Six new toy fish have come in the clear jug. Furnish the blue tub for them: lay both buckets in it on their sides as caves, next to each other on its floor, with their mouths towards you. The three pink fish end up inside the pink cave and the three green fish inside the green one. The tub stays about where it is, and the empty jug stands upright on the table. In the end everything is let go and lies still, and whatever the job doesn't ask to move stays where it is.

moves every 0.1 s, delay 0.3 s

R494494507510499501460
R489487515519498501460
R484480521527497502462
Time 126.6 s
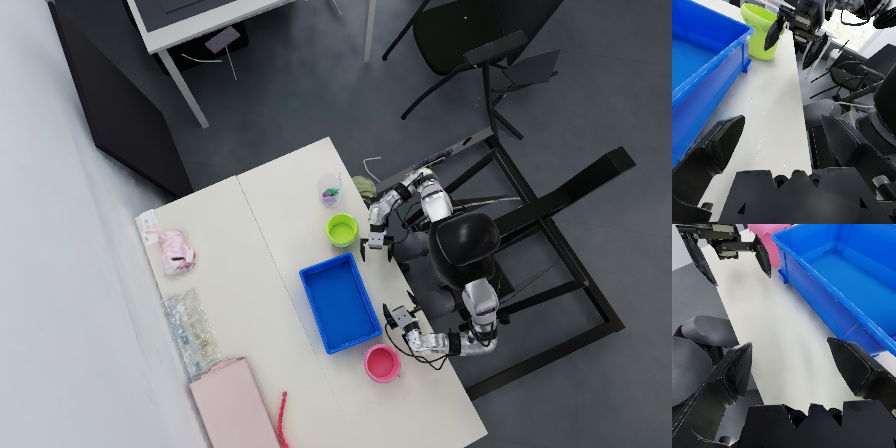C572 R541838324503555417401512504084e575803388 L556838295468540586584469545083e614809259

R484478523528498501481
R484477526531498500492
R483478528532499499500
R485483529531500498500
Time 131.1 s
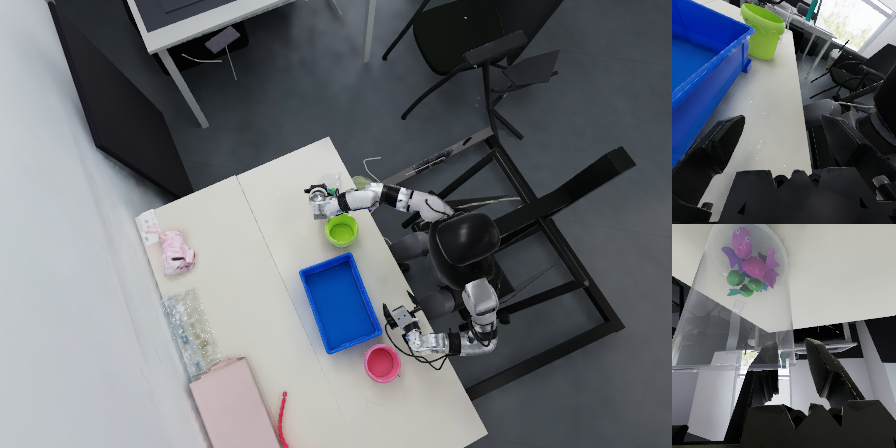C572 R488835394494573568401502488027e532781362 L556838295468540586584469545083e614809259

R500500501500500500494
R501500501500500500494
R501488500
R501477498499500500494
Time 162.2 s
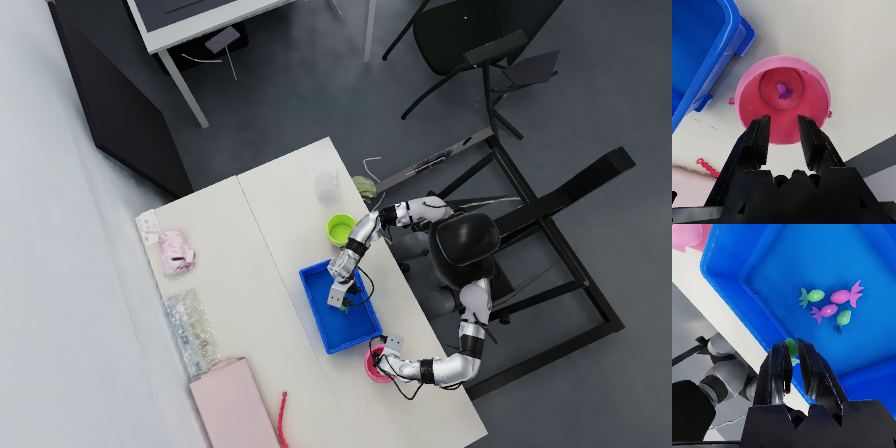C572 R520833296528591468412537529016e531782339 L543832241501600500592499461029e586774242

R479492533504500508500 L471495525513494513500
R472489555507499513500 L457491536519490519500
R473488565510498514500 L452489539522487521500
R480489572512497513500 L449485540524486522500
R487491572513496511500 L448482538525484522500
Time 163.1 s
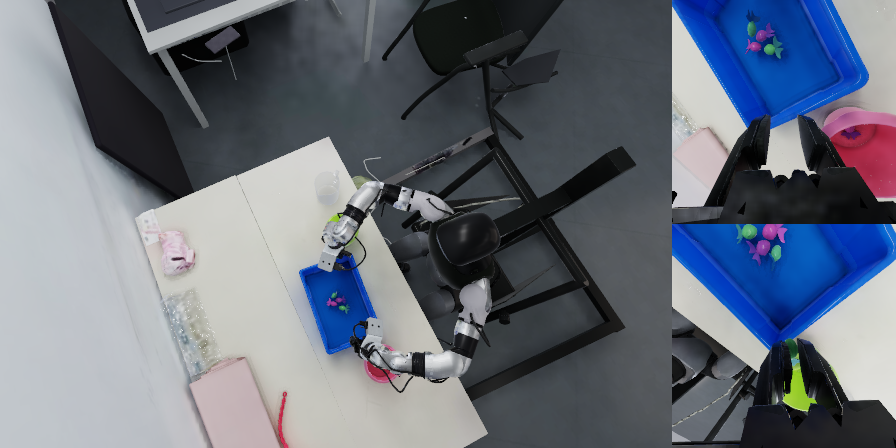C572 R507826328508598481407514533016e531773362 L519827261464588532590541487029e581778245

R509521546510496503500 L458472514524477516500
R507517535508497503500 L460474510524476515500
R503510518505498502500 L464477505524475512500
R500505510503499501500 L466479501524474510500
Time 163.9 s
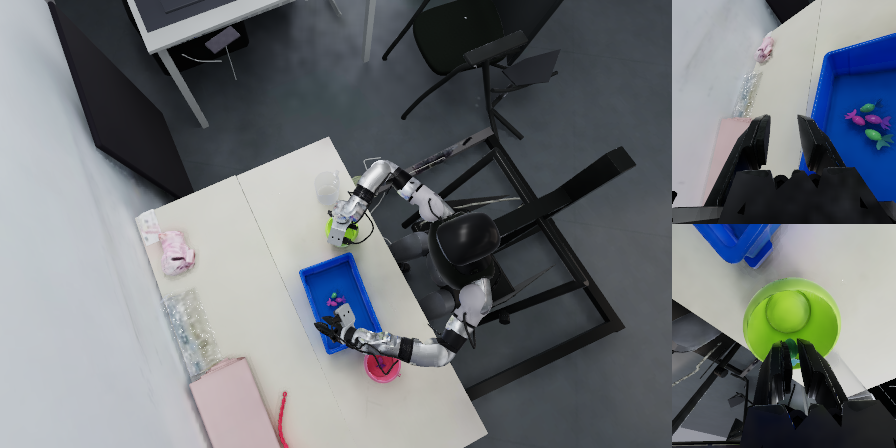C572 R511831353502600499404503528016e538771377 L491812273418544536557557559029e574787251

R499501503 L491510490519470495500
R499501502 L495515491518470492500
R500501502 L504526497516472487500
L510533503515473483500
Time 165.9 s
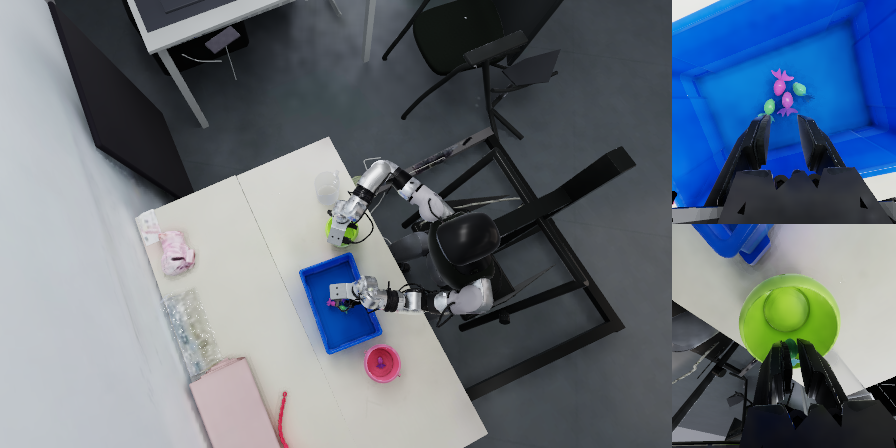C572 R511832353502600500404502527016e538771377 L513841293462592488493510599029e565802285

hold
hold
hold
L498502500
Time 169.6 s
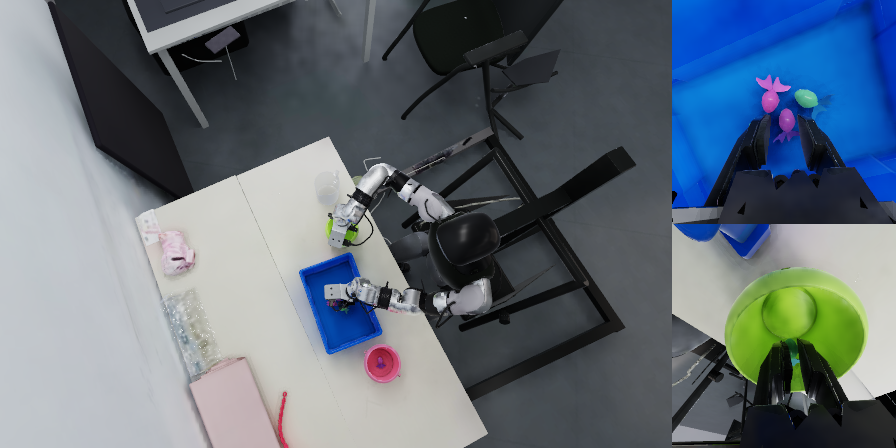C572 R511842354503600501404503527016e538776376 L508852293461591488495511599029e562798285

R497506500500500502515 L500500500500500500494
R497501501500500501511 L500500500500500500487
L500500500500500500487
L501500500500500499488
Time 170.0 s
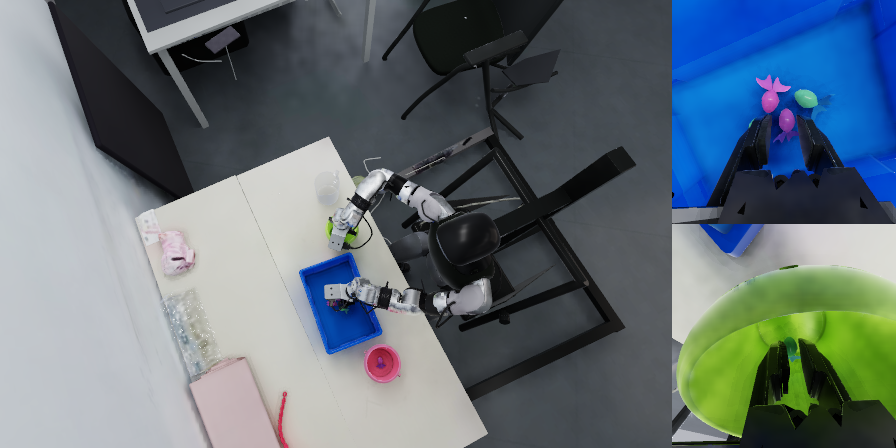C572 R511849353503600500404503528024e537781375 L508852293461591488495511599026e562798285

L501500500500500499490
L501500500500500499494
L501500500500500500494
R500486500 L504488501500500500494
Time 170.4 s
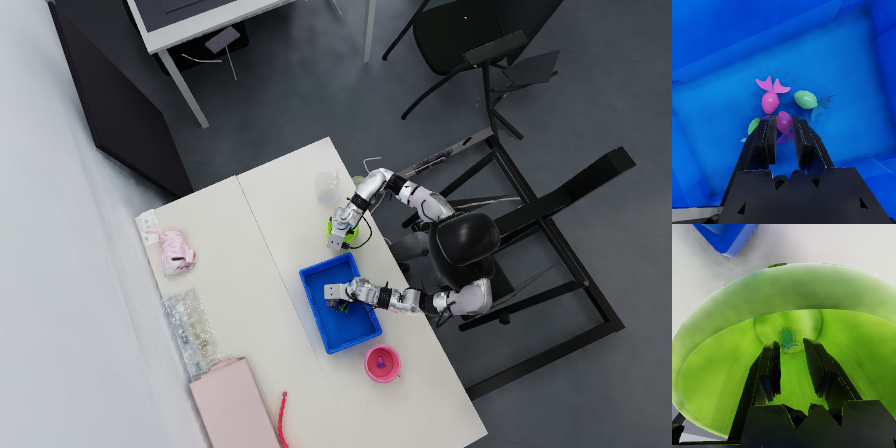C572 R510849353502600499404502528030e537781375 L508852293461591488495511599017e562798285

R500473500 L507476502500500500504
R501463500 L506462505
R504462499 L503455503
R505469499 L502461503
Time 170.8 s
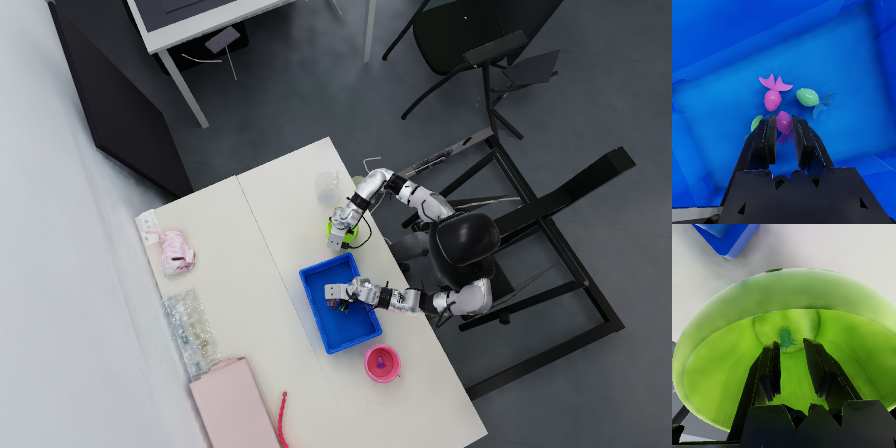C572 R509847354501600500404501528030e537780375 L508850293461591486495513599017e562798285

R506476500 L501468502
R505488500 L501483501
R503495500 L501492502
R502500500 L500497501
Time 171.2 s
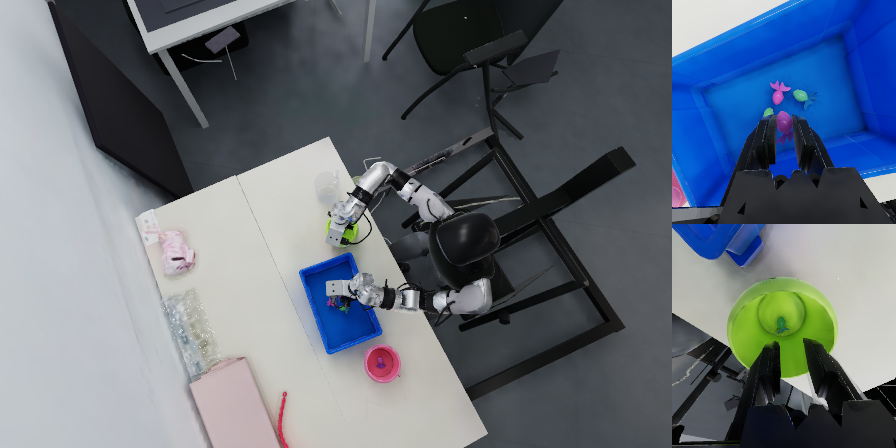C572 R509834353500600500404500527030e538773377 L509837293461591486495513599017e562798286

L500498502
L500499502
L500499502
L500499502
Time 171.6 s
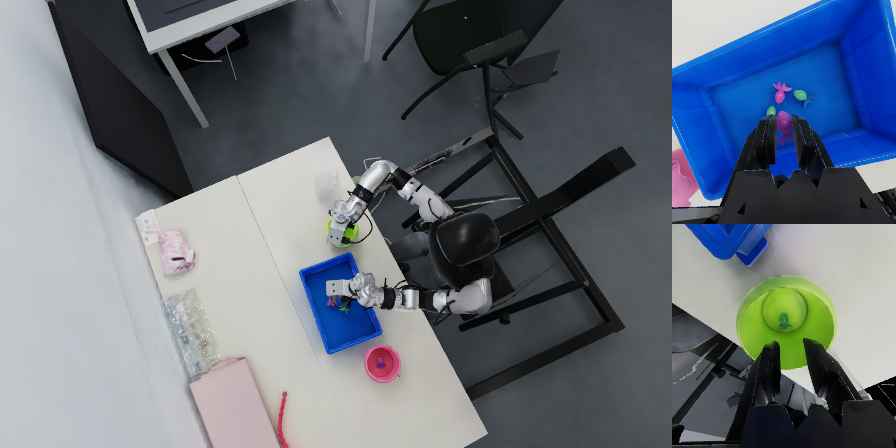C572 R510832353501600500404501528030e538771377 L510834293461591486495513599017e561797287

hold
hold
hold
hold
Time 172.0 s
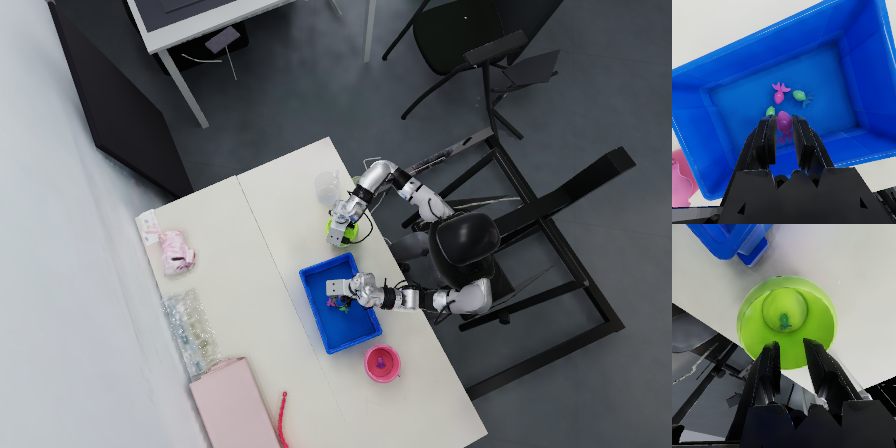C572 R510832353501600500404501528030e538771377 L510834294461591487495512599017e561797287

R500495483500490502507 L494496482500499504500
R500491467499481503507 L489491463500498507500
R500489454499473505500 L489485442499500510500
R501492452499471505500 L493483435499503510500
R501499450499470505500 L503484439499506507500
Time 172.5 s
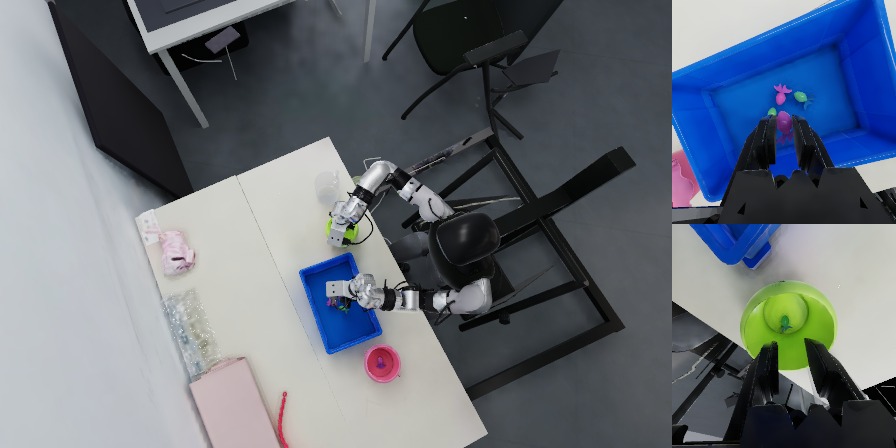C572 R510831350501600499402501522035e537771376 L508833290459590487494512599017e562797284

R500505450499470505500 L511488449499508504500e520486447
R499509452499471505500 L524493457501509498500e525485451
R497509454499472506500 L533496456501508495500
R496511452498471506500 L548501462505508489500
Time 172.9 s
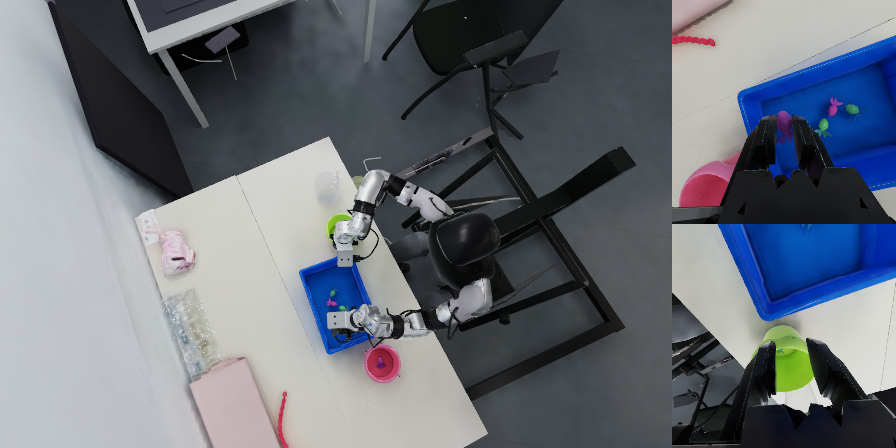C572 R511829332496600496401496487037e533771367 L508828266450585485494514599017e566795266

R496512448498470506500 L559503461505506486500
R496512450498471506500 L563508470508503485500
R495510455498473506500 L560511478509501485500e542477476
R495509459498475506500 L547510487509499489500e533479484
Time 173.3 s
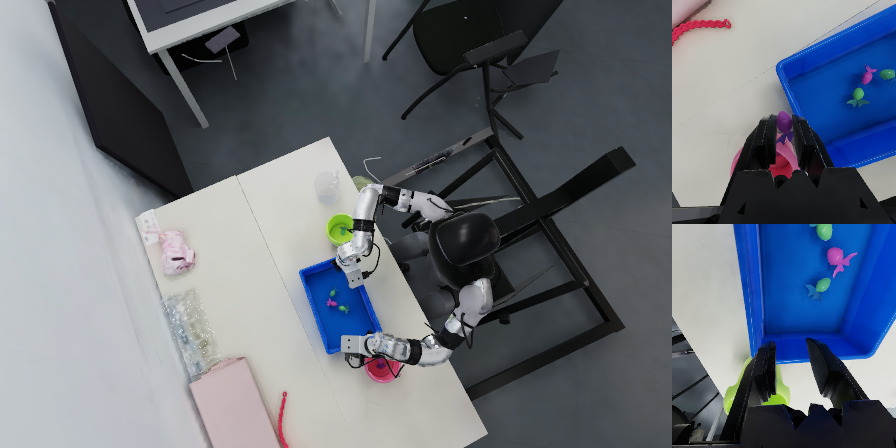C572 R512833315494599491412490453037e530773356 L521827250456589490504513599017e577789250

R495509458499476506500 L536507490508497492500
R495507464499479506500 L518505499506498496500
R494506470499482505500 L506499497502498500500
R494502484499490504500 L499497497
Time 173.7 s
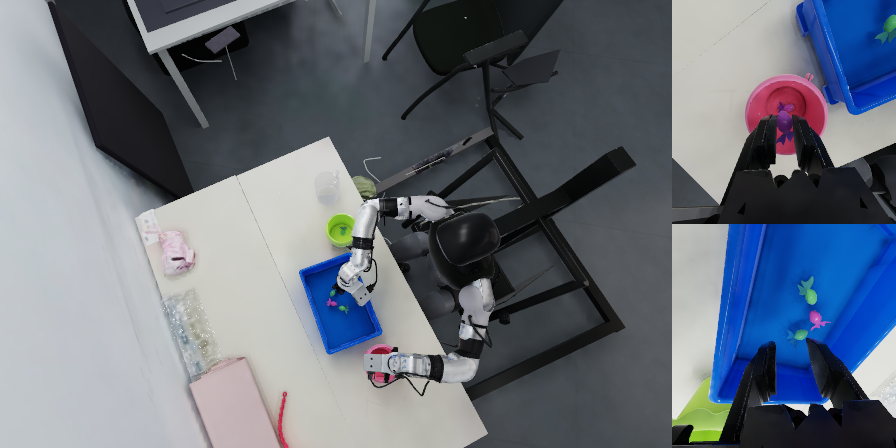C572 R512837298493599486432485428037e530777344 L542830242473596498507504600017e590781242

R496500492500495502500 L498497496e502493499
R495498499 L498496494500497502500e502492499
R497498498 L499497494500497501500
R498498498 L499499496
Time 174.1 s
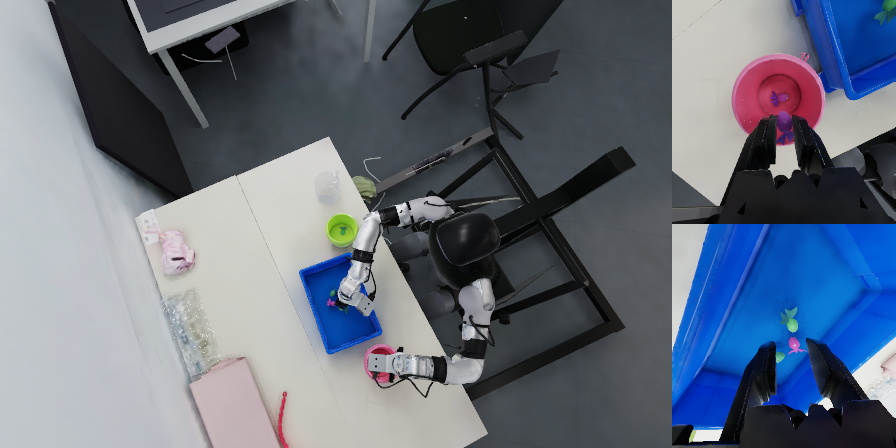C572 R512840289492598483448481417037e532779336 L546832243476597502508500600017e592780241

R498498498 L498498496
R498498499 L499498497
hold
hold
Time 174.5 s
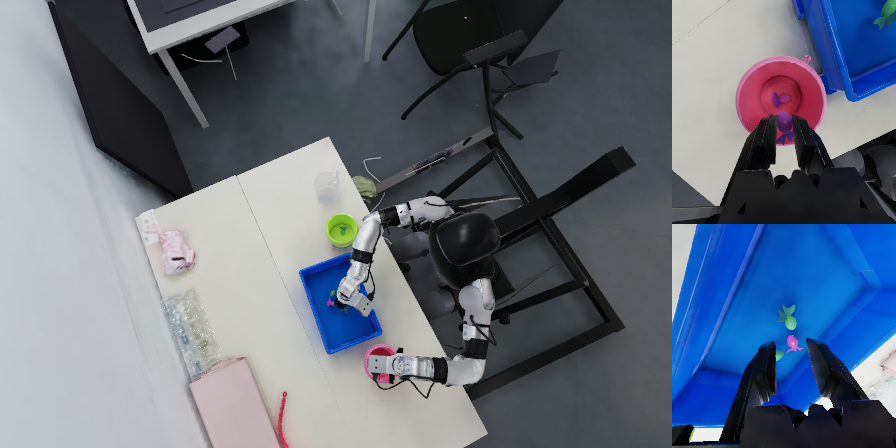C572 R512840289491598483448481417037e532779336 L545831242475597502506500600017e593779241

hold
hold
hold
R499510498 L498514500
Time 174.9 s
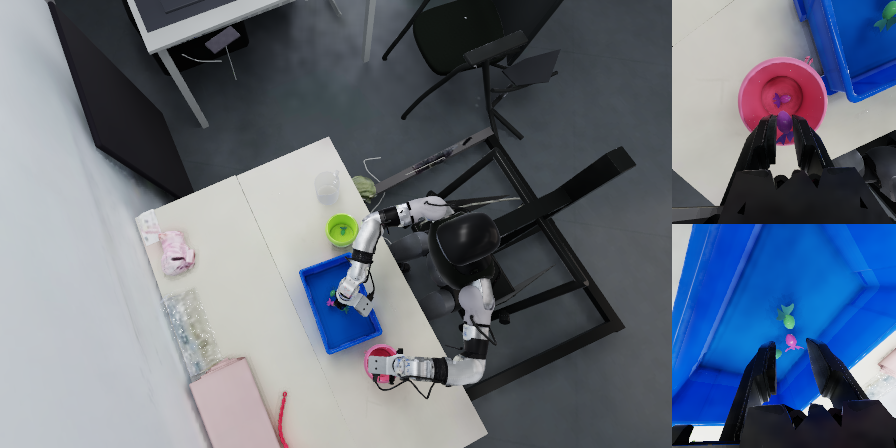C572 R511839288491598483448481417037e532779336 L545831242475597502505500600017e593779241

R498521496500499500500 L497528499
R497526496 L495537498
R495525499 L494537497
R495522500 L494532498
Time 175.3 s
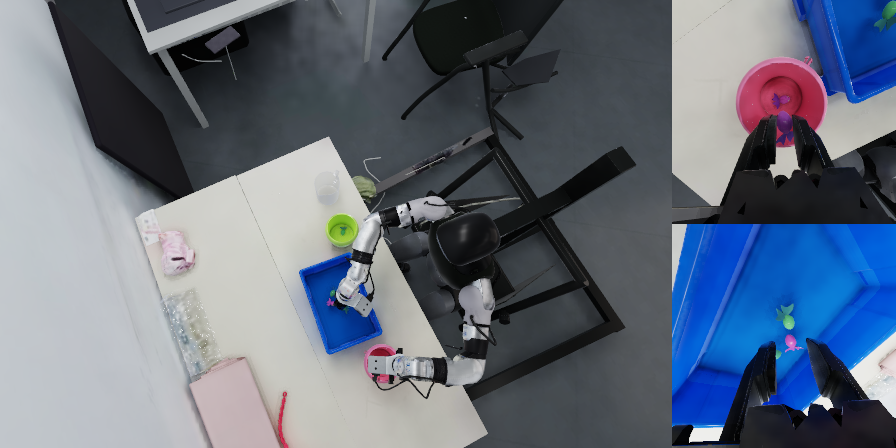C572 R511841288491598483449481416037e532780335 L545833242475597502505499600017e592780241

R496521500 L496528498
R496514501500500501494 L498517498499500500514
R497507502500500501494 L499508498499500500514
R498503503500500500487 L501503499499500500509
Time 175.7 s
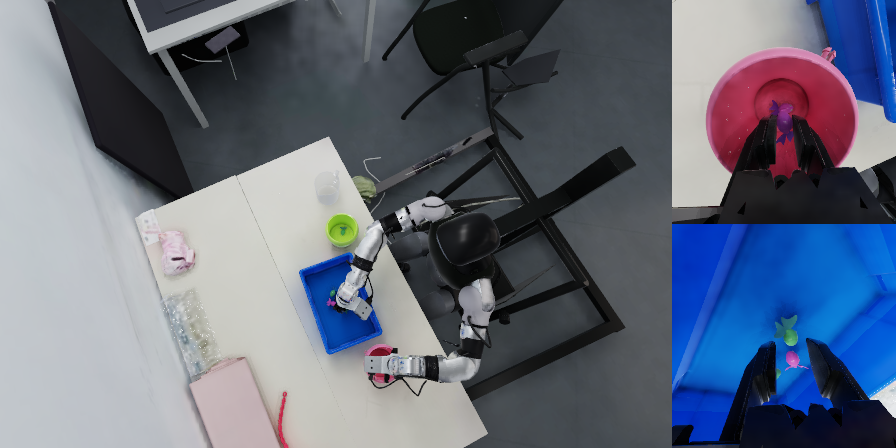C572 R511849286492598483449481416037e535785330 L543845242475597502505499600017e591785243

R500502503500500500487 L501502500
R500502503501500500487 L501502501
R501503502501500500488
R502503501501500499490
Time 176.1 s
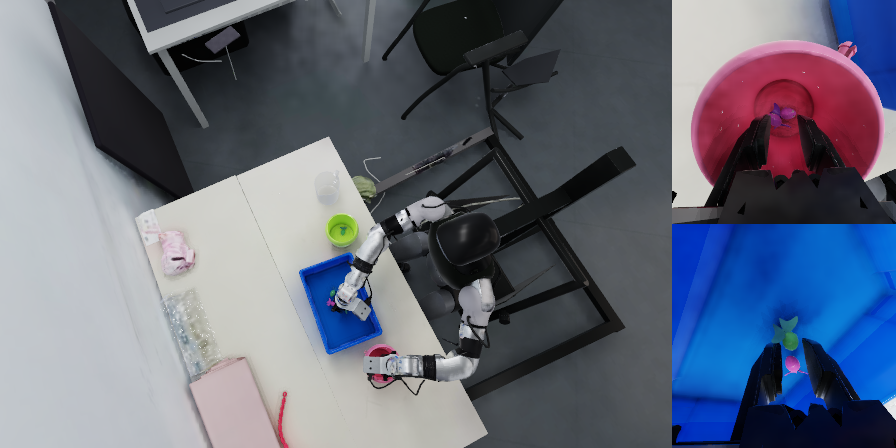C572 R510851286491598482450480416025e537787329 L543848241474597502504499600029e590787243

R501502501500500499492
R501502501500500499495
R501502501500501500495
R502489503500501500504 L502487500
